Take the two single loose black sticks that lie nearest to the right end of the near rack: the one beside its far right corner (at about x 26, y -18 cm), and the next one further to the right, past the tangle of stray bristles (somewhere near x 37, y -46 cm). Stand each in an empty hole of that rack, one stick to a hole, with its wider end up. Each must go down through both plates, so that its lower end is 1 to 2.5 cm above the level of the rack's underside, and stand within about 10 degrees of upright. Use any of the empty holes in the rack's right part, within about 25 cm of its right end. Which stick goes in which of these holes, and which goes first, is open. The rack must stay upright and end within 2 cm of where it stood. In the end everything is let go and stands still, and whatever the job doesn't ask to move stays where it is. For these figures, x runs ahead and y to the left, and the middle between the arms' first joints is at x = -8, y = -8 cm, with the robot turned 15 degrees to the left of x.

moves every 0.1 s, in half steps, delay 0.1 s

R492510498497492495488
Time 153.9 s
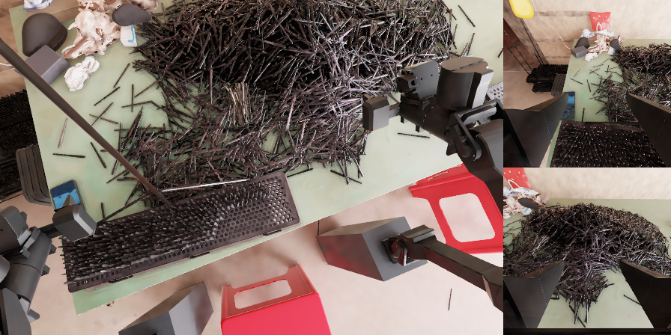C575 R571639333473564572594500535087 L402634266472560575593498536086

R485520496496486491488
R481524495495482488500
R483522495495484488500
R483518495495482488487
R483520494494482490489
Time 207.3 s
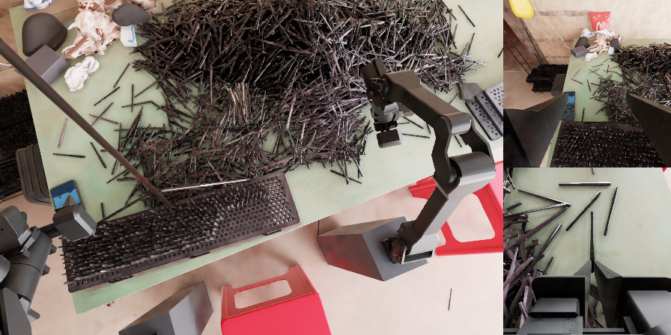C575 R602705338540592503512498401003 L402634266472560575593498536086

R499466504502490501500
R501466504502490499500
R499468502501490498500
R499464502502490501500
R501464502502490501500
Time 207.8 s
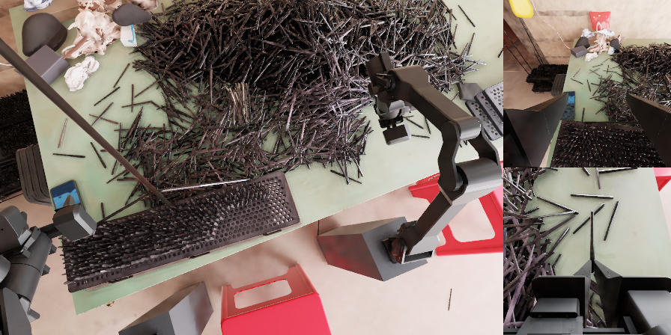C575 R602697339540592506521498402003 L402634266472560575593498536086

R499474502502494501500
R499474504502494501500
R499470502500492500500
R499464504502490501500
R499466504502488501500
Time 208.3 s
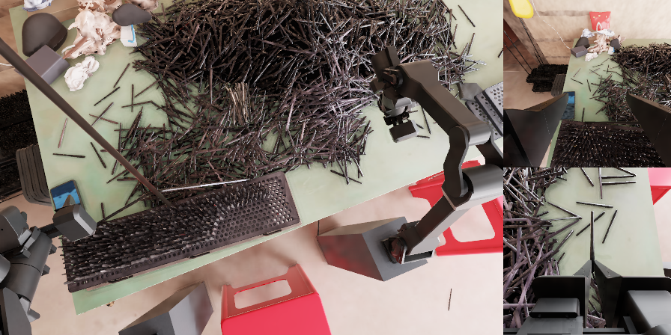C575 R602691339539592509528498404003 L402634266472560575593498536086

R499466504502490501500
R501466504502490501500
R499466502502490501500
R499472502502492501500
R499484502
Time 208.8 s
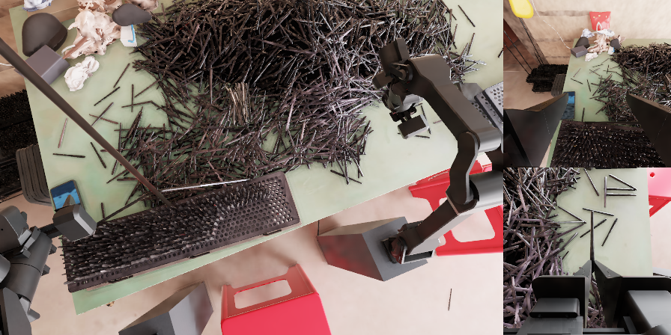C575 R602684340537592512536498407003 L402634266472560575593498536086

R499492502
R499496502
R499494502
R499494502
R499496502
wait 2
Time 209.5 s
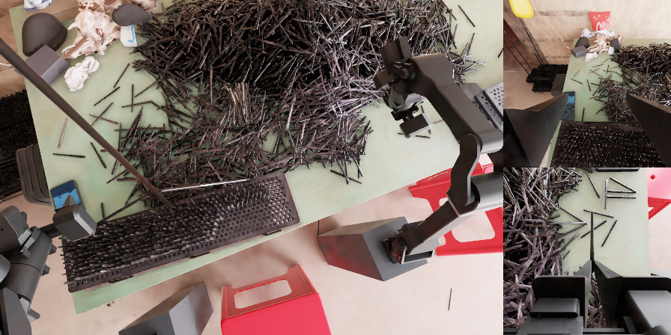C575 R602682340537592513537498407003 L402634266472560575593498536086

hold
R496498501
R484498498505502503500
R464496497514504510500
R446494492519506515500
R428490490523508523500
R416488482525510529500
R405486475528512534500
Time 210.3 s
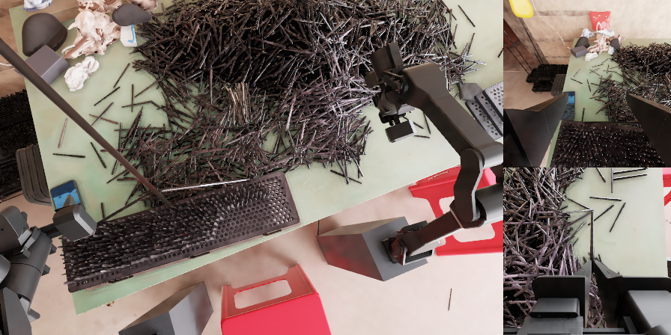C575 R587680338525593527530519407003 L402634266472560575593498536086

R395484466529512541500
R387482456527510548500
R386480445523510554500
R386480431518508558500
R388474421512506563500
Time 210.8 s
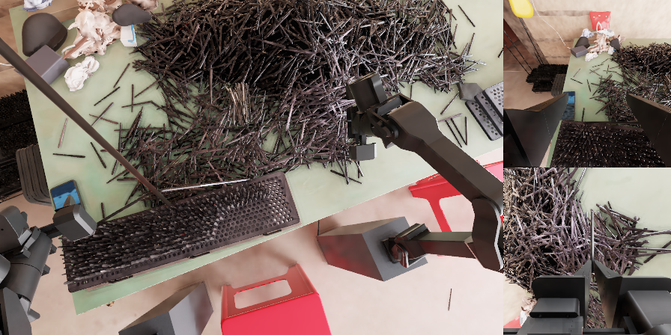C575 R562676328494589545509546411003 L402634266472560575593498536086

R395476411504502565500
R403474402497500565500
R414476395492496564500
R425476390486494562500
R436476390480492559500
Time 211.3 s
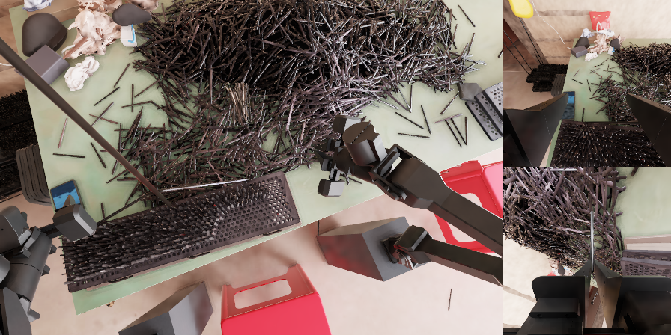C575 R537670304449573546482544412003 L402634266472560575593498536086

R450478390476488554500
R463480395473486549500
R472482402472484542500
R481486412474486537500
R489490425476486529500
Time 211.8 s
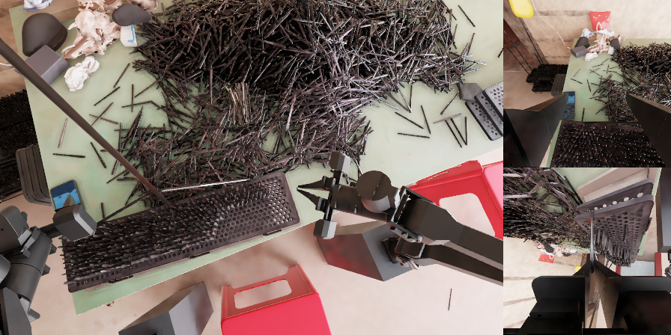C575 R526665278418551526478515404003 L402634266472560575593498536086

R493492438480488522500
R497494456486490515500
R499496473491494510500
R500500492
hold
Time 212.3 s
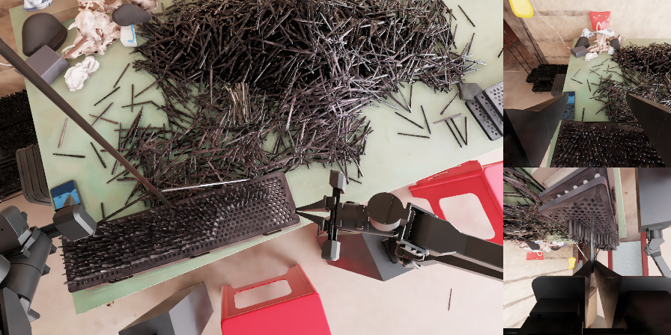C575 R524663266410541514485499401003 L402634266472560575593498536086

hold
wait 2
R500504500
R502510499
R502510499
R502508499
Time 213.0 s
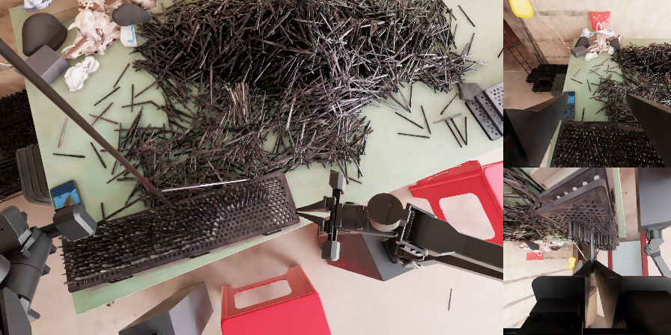C575 R525664266410541514485499401003 L402634266472560575593498536086

R502508501
R500508500
R500510500501500502500
R502510501
R502506501
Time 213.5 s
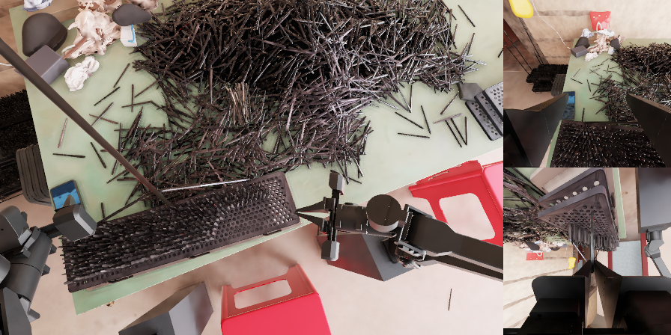C575 R525667266409540514485499401003 L402634266472560575593498536086

hold
hold
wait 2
R500504500
R500508500
R500508500
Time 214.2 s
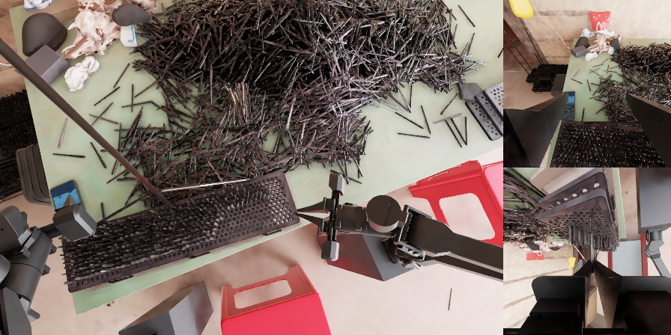C575 R525667266409540514485499401003 L402634266472560575593498536086

R498506499
R498506499
R498504499
R498502499
R499502502
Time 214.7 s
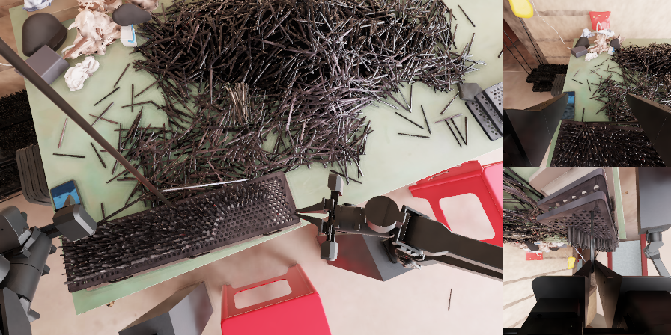C575 R525669266409539514485499401003 L402634266472560575593498536086

R499502504
R499506502
R498508499
R499506498
hold
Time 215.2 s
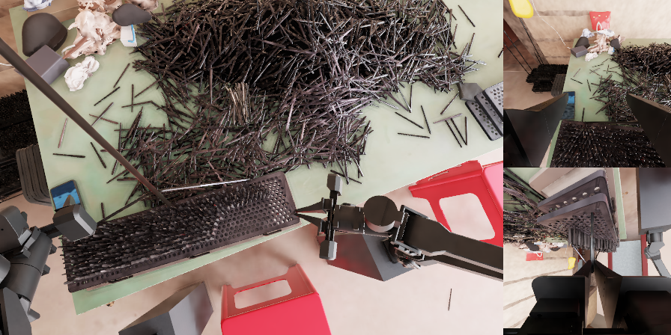C575 R524670266409539514485499401003 L402634266472560575593498536086

hold
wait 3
R500512500
R500522500
R500526500
R499522502
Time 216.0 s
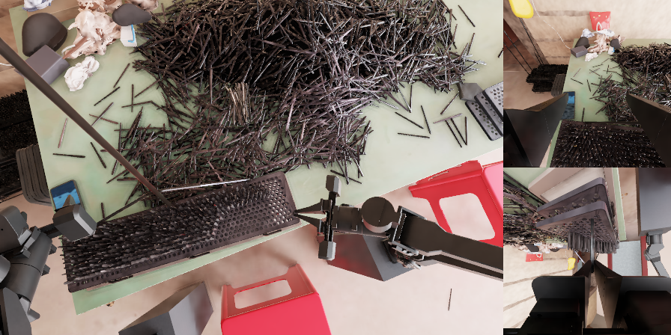C575 R524673266409540514485499401003 L402634266472560575593498536086

R500520500
R500518500
R500516500
R500514500
R500512500
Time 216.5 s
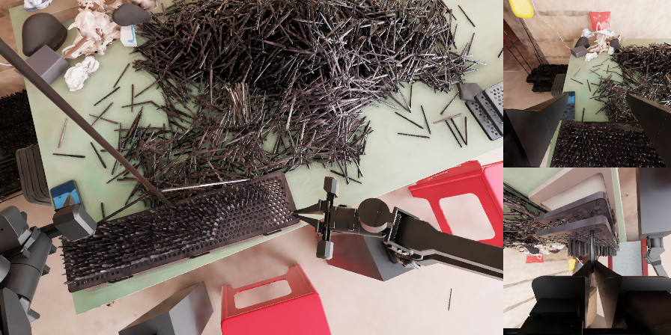C575 R524677266409540514485499401003 L402634266472560575593498536086

R500512500
R500510500
R498508499
R498510499
R499510502
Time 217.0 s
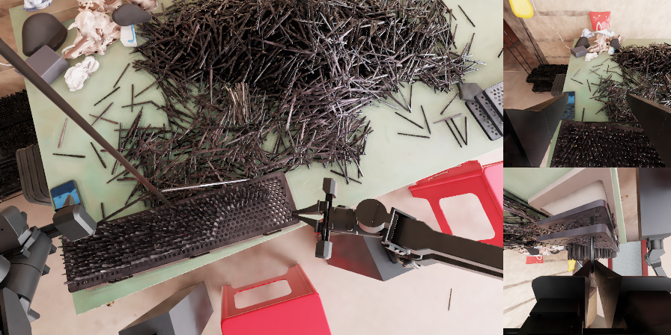C575 R524680266409540514485499401003 L402634266472560575593498536086

R500510500
R500510500
R500508500
R501508498
R500510500
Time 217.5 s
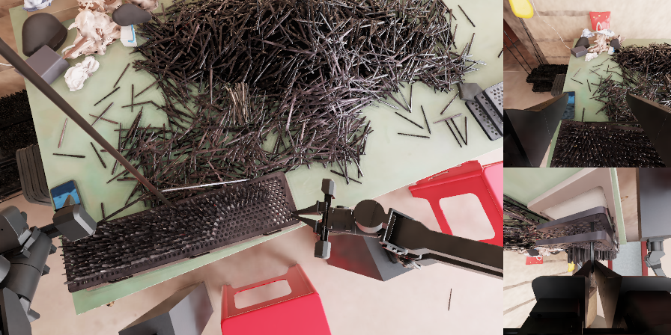C575 R524682266409540514485499401003 L402634266472560575593498536086

R500510500
R500510500
R500504500
hold
hold
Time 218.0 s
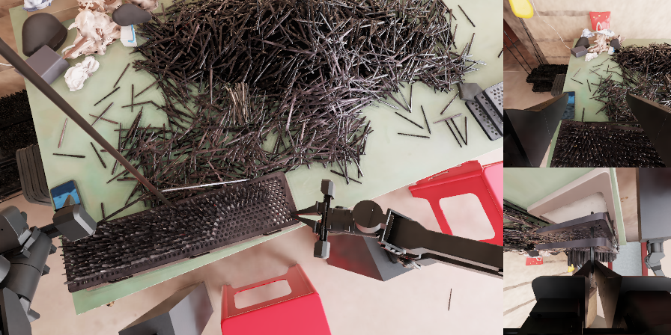C575 R524684266409540514485499401003 L402634266472560575593498536086

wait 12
R500500500500500500518
R500500500500500500518
R502500501500500500511
R504500499
R509490498
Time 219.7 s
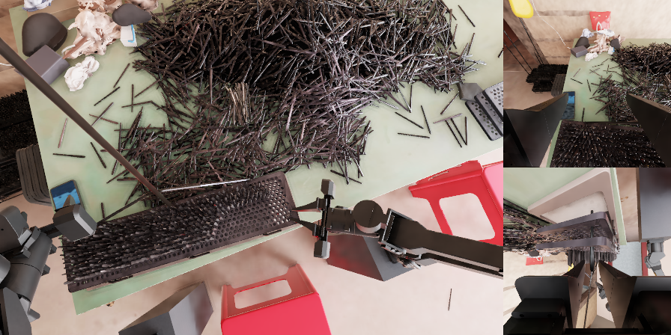C575 R525683266409539514485499401021 L402634266472560575593498536086

R513480497
R509484498
R506482500
R506476500
R506470500
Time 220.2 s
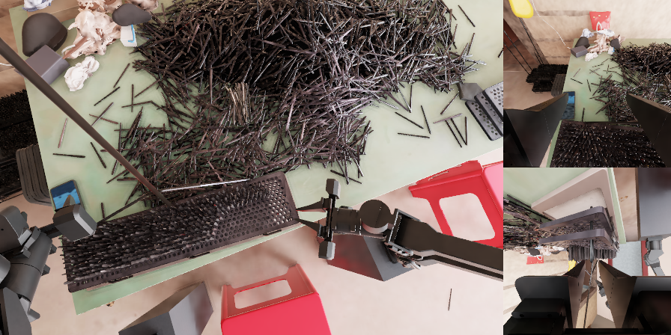C575 R527679266409540514484499401021 L402634266472560575593498536086

R506470500
R506470500
R506478500
R504476499
R504470499
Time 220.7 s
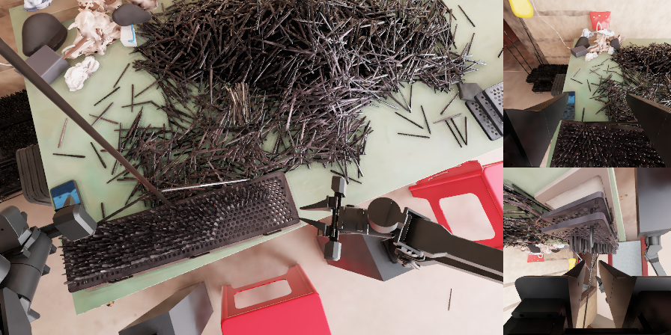C575 R528673266409540514484499401021 L402634266472560575593498536086

R504468499
R504470501
R502470501
R502468501
R504474499
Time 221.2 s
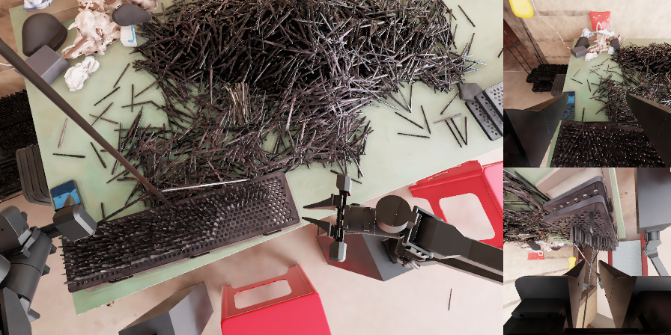C575 R529665266409540514484499401021 L402634266472560575593498536086

R502486499
hold
hold
hold
hold
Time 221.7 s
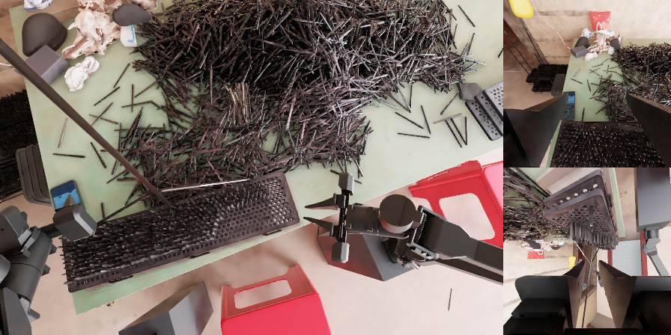C575 R529663265409540514485499401021 L402634266472560575593498536086

hold
hold
hold
hold
hold
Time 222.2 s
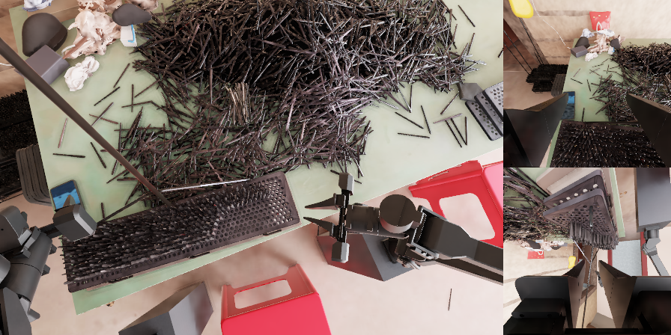C575 R529663265409540514485499401021 L402634266472560575593498536086

hold
hold
hold
hold
hold
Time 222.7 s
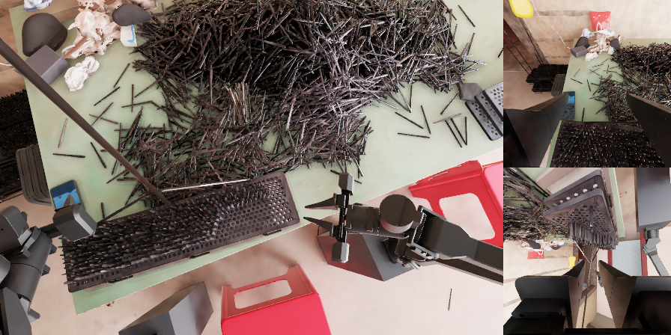C575 R529663265409540514485499401021 L402634266472560575593498536086

done
